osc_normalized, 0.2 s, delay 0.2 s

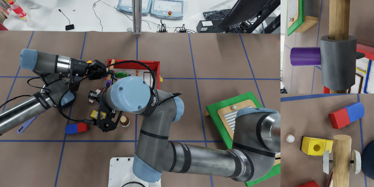R 357 126 259, 22 43 -87, 15 87 47, 48. L 509 120 223, 10 -86 -50, -12 49 -86, 23. Camera 188 -20 788, 36 -1 -93, 0 -100 1

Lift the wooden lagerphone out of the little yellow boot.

[-0.019, -0.029, 0.067, 0.000, 0.000, 0.000, -0.11, 0.000, 0.000, 0.000, 0.000, 0.000, 0.000, 1.00]
